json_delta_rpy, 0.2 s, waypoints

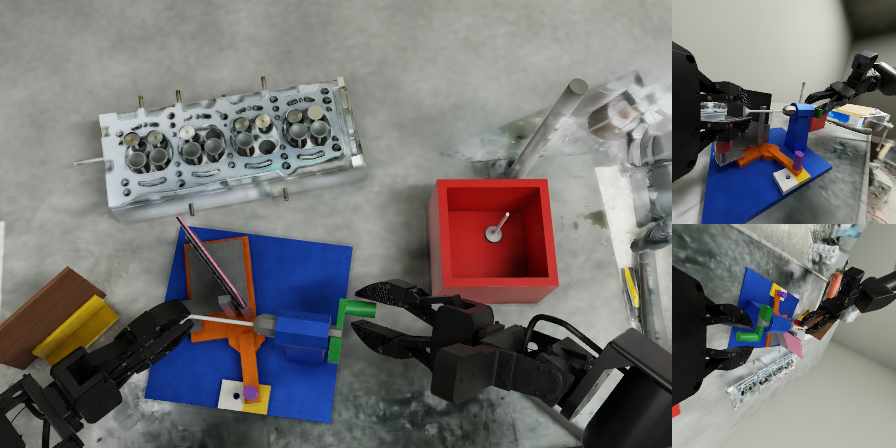R 329 -37 133, 43 76 -49, 86 -19 47, 34. L 342 195 127, 59 -78 -20, -26 5 -96, 22. Camera 156 16 993, 32 -3 -95, -9 -100 0

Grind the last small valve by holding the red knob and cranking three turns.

{"right": {"position": {"x": -0.7, "y": 0.0, "z": 0.3}, "rotation": {"roll": 0.6, "pitch": -0.4, "yaw": -0.2}}, "left": {"position": {"x": 0.0, "y": 0.0, "z": 2.0}, "rotation": {"roll": 0.0, "pitch": -0.1, "yaw": -0.1}, "grip": 0.00}}
